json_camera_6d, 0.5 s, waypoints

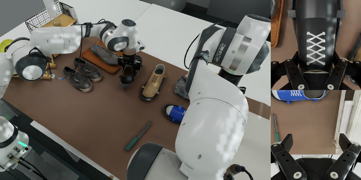R 323 44 778, -8 70 71, 85 42 -32, 87. L -36 -117 1203, -1 61 80, 95 26 -18, 72. Camera 965, 1 -60 -80
{"right": {"position": [0.323, 0.044, 0.778], "rotation": [0.518, -0.577, 0.631, 0.852, 0.415, -0.320], "gripper": 0.087}, "left": {"position": [-0.036, -0.117, 1.203], "rotation": [0.315, -0.753, 0.577, 0.949, 0.256, -0.183], "gripper": 0.072}}

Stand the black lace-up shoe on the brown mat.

{"right": {"position": [0.323, 0.044, 0.778], "rotation": [0.518, -0.577, 0.631, 0.852, 0.415, -0.320], "gripper": 0.087}, "left": {"position": [-0.038, -0.122, 1.195], "rotation": [0.314, -0.753, 0.578, 0.949, 0.256, -0.183], "gripper": 0.033}}
